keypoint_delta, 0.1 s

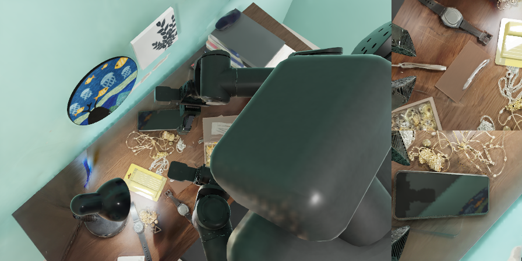R -67 1007 344, -35 94 -2, -5 0 100, 90. L 43 975 97, -5 100 2, 24 -1 97, 33. Camera 1018, 0 96 28, 100 0 0

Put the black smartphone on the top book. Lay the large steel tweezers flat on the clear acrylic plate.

R497503498501500496500500505 L502505503501501493503500502
